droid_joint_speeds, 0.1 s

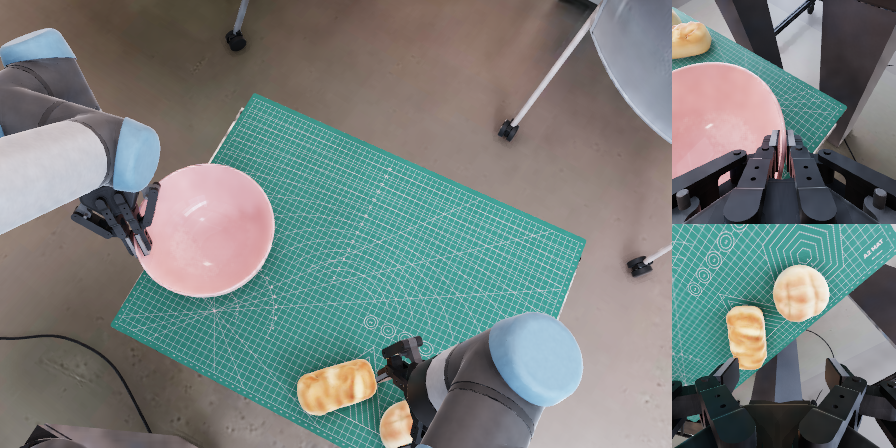R joints -185 -99 136 -111 -78 38, 298 -90 155, -24 24 -94, -71 -71 0, 76. L joints -170 -71 122 -107 -117 159, 339 332 92, -41 -53 -74, -67 73 -16, 6. Camera 224 -47 951, 30 16 -94, 47 -88 0

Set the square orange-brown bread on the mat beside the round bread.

[0.00, 0.00, 0.00, 0.00, 0.00, 0.00, 0.11, 0.11, 0.02, -0.03, 0.06, 0.06, 0.10, 1.00]
